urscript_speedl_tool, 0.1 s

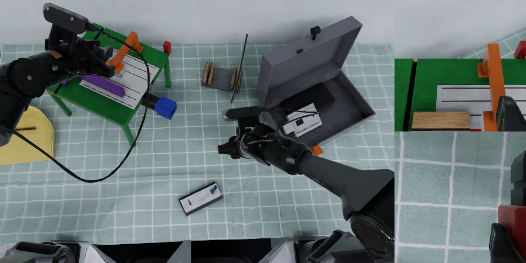R 145 780 272, 1 96 29, 99 -5 13, 34. L -182 553 406, 35 60 72, 90 0 -44, 25. Camera 847, 3 93 37, 100 -3 0

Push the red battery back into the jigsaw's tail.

speedl(in_tool([0.114, -0.088, 0.000, 0.41, 0.00, -1.10]), a=5) # right
rq_move(255) # right
speedl(in_tool([0.000, 0.000, 0.000, 0.00, 0.00, 0.00]), a=5) # left
rq_move(190) # left
